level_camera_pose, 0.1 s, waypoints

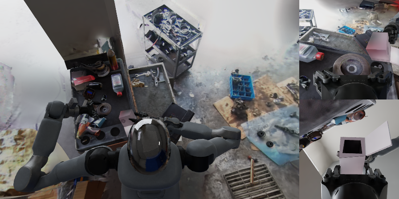R -133 1058 428, -97 -20 17, -7 -43 -90, 54. L -304 1051 474, 71 63 31, 45 -8 -89, 98. Camera 1198, -1 89 46, 100 1 0
R467765357403480517493457410054 L424763368571563531545492411098

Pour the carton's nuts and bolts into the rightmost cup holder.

R471763366407477527493438422039 L424763369572563530544492411084
